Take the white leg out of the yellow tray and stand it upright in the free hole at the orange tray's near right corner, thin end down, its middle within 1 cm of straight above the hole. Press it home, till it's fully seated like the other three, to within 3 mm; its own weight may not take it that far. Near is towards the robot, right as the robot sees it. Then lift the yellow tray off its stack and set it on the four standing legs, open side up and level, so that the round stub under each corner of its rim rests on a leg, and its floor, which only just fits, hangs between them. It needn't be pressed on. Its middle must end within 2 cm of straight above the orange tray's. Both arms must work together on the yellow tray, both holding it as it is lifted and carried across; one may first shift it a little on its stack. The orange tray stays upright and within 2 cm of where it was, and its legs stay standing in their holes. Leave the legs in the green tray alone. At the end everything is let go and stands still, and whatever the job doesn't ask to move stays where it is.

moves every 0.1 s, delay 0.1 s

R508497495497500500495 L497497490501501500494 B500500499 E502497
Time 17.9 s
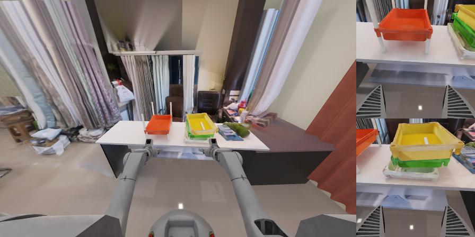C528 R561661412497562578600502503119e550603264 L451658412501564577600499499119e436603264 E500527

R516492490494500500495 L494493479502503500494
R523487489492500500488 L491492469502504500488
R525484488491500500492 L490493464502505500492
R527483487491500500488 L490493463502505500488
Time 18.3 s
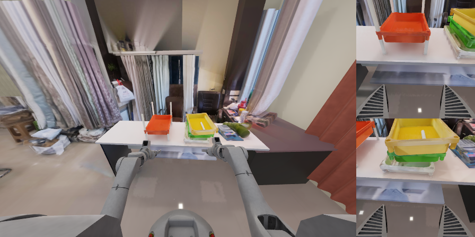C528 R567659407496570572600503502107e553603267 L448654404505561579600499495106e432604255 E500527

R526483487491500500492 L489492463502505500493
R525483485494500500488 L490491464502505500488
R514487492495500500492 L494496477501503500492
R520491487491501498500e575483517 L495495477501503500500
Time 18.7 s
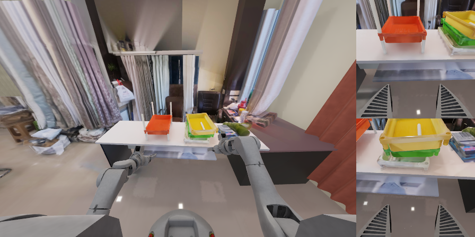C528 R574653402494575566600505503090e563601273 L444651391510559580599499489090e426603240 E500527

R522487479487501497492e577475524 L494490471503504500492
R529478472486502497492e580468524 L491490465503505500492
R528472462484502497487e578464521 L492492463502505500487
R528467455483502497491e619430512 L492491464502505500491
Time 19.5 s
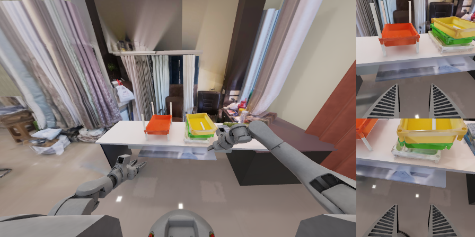C528 R565642390487585551599507513061e604581280 L436643367519553583597501477060e418592213 E500527

R558473445483514495493e562400496 L497494476502504499493
R548469465489513496500e539425495 L498496481501503499500
R531470492497509498500e519457497 L499498490
R513473515504504499500 L501499496
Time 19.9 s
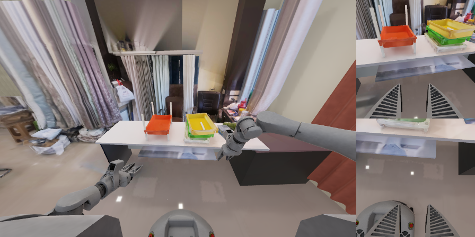C528 R577638370496595532600504502052e624554280 L434641359522552583596501473051e417587204 E500527

R502492506
R501498501
R501498501
hold
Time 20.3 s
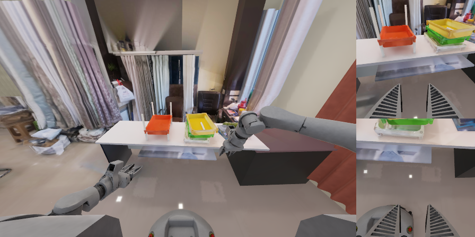C528 R579634372497594534600503501052e625550281 L434641358523552583596501473051e417586204 E500527

hold
B505500500
B510500500
B515500500
B519499500
B520499500
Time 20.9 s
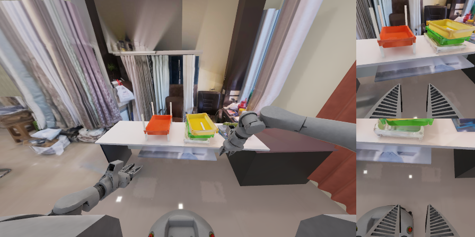C528 R579634373497594534600503500052e625550281 L434640359523551583596501473051e417586204 E500527

B521499500
B521499500
B521499501
B521499501
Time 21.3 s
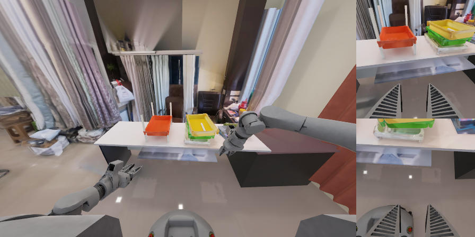C527 R580635373497594534600503501052e627551282 L435641359522551583596501474051e419588204 E500527

B522499500
B522499500
B522499500
B522499500
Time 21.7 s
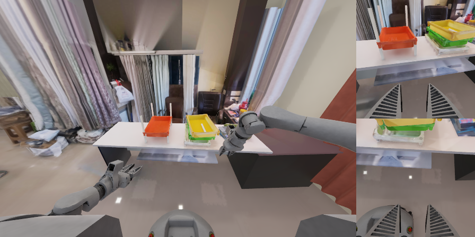C527 R579634372497594534600503501052e626550281 L434640357522551583596501474051e418586203 E500527

B521498500
B521498500
B521498501
B521498501
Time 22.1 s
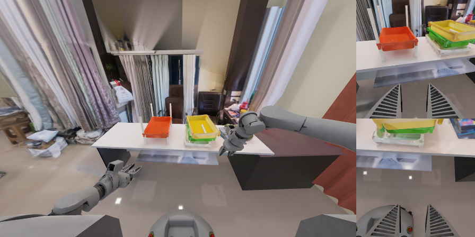C527 R578635373496594534600503501052e626551282 L434642358522551583597501474051e418588203 E500527

B521498500
B521498500
B521498500
B521498500
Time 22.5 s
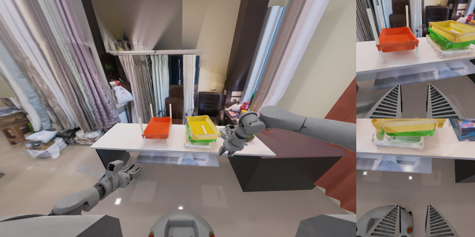C527 R578632370497594534600503500052e625548278 L434639356523551583596501473051e417585202 E500527

B522498500
B522498500
B522498501
B521497501
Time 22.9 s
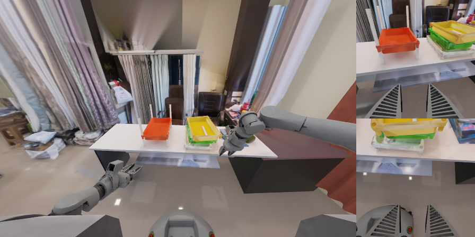C527 R581633375496594534600503502052e629549284 L437639358521551583597501475051e423585203 E500527

B521497500
B521497500
B521498501
B521498501
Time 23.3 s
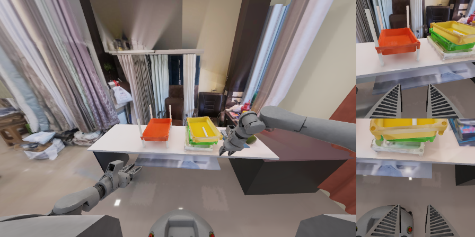C529 R580639372497594534600503501052e627555280 L436645358523551583596501473051e419591203 E500527

B521498501
B521498501
B522498501
B522497501
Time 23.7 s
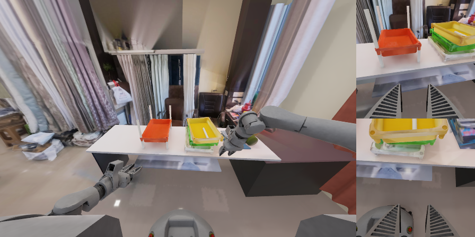C528 R578636377497594534600503501052e625552286 L433642362522551583597501474051e417589207 E500527

B522497500
B522497500
B521497501
B521498501
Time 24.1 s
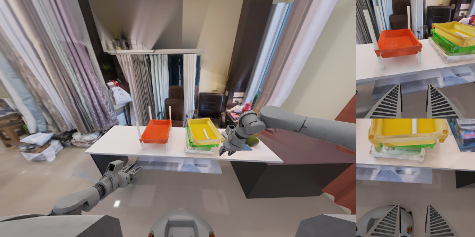C527 R580634371497594534600503501052e627550280 L435640356522551583596501474051e419586202 E500527

B521498500
B521498501
B521498501
B521498501
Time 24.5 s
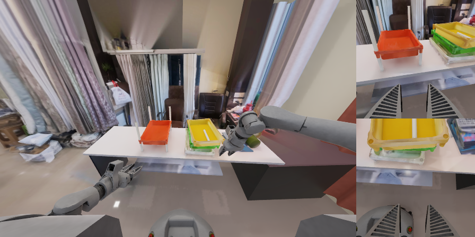C527 R582636375496594534600503501052e629552284 L437643359522551583597501474051e421589205 E500527

B521498501
B521498501
B522497501
B522497500
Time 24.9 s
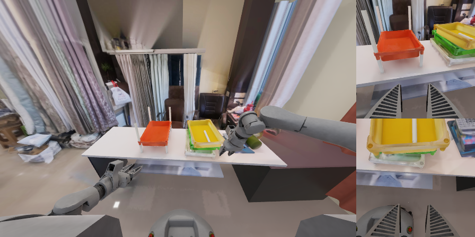C527 R581634374496594534600503503052e629550284 L437641357521551583597501475051e423587202 E500527

B522497500
B522497501
B521498501
B521498500
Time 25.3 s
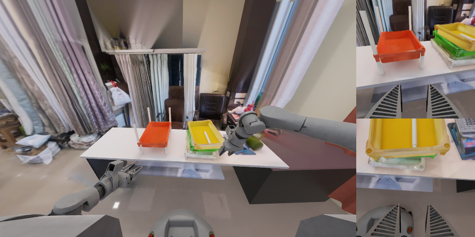C527 R582636375496594534600503502052e630552284 L438642358521551583597501475051e423588203 E500527

B521498500
B521498501
B521498501
B521498501
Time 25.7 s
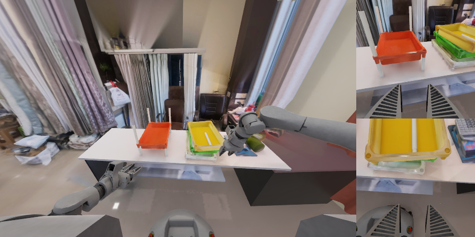C527 R579636375496594534600503504052e629552285 L435643355520551584597501477051e424589201 E500527

B521497501
B521497501
B522497501
B522498501
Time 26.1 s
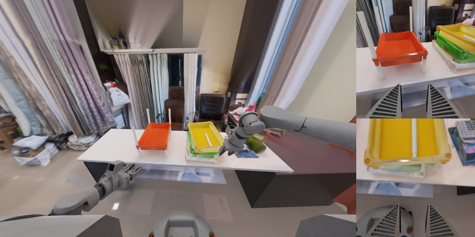C527 R580635373497594534600503501052e627551281 L436641358523551583596501473051e419587204 E500527

B522498500
B522498500
B521498501
B521498501
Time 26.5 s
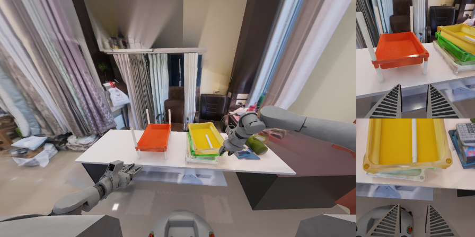C527 R578635372497594534600503501052e625552281 L434642358523551583596501473051e417588204 E500527

B521498501
B521497501
B521497500
B521497500
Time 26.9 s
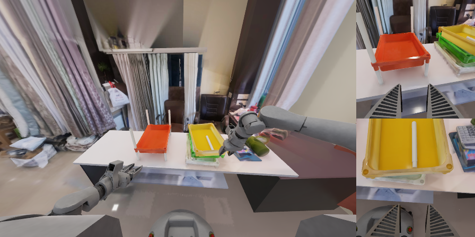C527 R580635374496594534600503502052e628551283 L436642358522551583597501474051e420588204 E500527

B521498501
B521498501
B521498501
B522498501
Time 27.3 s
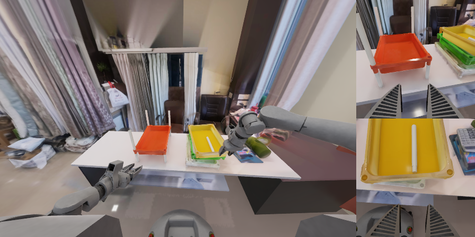C527 R580632374496594534600503502052e628549283 L436639359522551583597501474051e420585204 E500527

B522498500
B522498500
B522498501
B521497501
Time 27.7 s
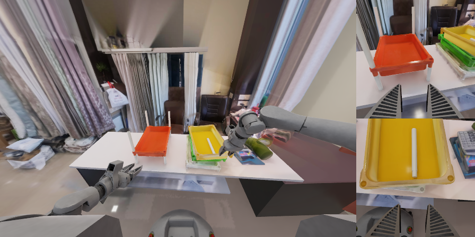C527 R583636371497594534600503501052e630552279 L438643356522551583596501474051e422589201 E500527

B521497500
B521497501
B521498501
B521498501
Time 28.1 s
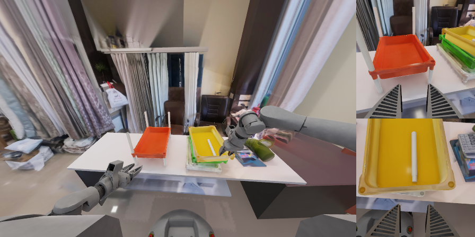C528 R580637375496594534600503502052e627553284 L435643359522551583597501474051e420590204 E500527

B521498501
B521498500
B521498501
B522498501
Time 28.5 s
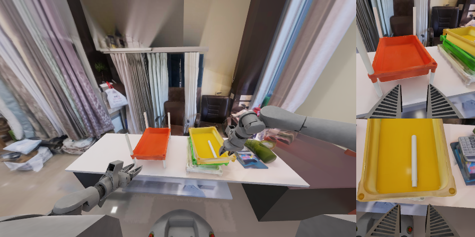C528 R579639375496594534600503502052e627555284 L435645360522551583597501474051e420591205 E500527

B522498501
B522498501
B521497500
B521497500
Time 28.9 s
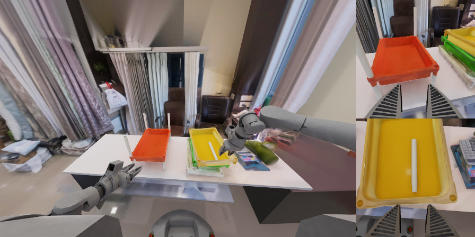C528 R581637370497594534600503499052e626553278 L436643358524551582596501472051e417589204 E500527

B521497501
B521498501
B521498501
B521498501
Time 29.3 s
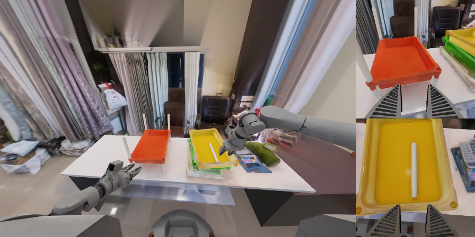C527 R579634375496594534600503502052e627550284 L435640359522551583597501474051e419587205 E500527

B521498500
B522498500
B522498501
B522498501
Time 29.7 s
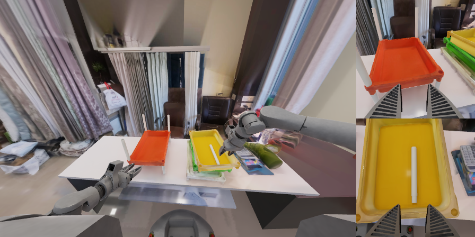C527 R580630373497594534600503501052e627546282 L436637358522551583596501474051e419583204 E500527

B522498501
B521498500
B521497500
B516498500
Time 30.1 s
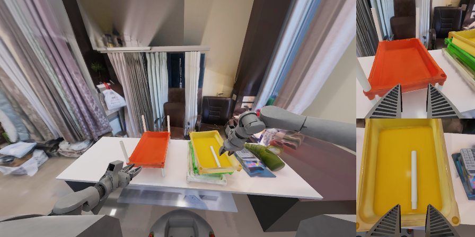C528 R582635374496594534600503501052e629551283 L438642359522551583597501474051e422588204 E500527

B511498500
B507498500
hold
hold
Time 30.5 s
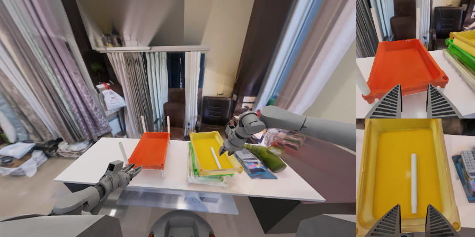C528 R579635371497594534600503500052e625551279 L435641357523551583596501473051e417587203 E500527

hold
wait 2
R500510504496499500500
R500519507491499501500
R496527510487499501500
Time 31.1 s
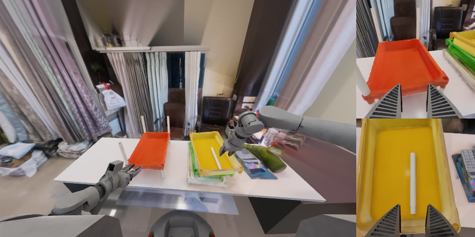C528 R580638371497595530600503500052e623552282 L435641357523551583596501473051e417587203 E500527

R495529513486499501500
R493528513486498501500
R492530509486498501500e459499546
R492530504486499501500e455496543
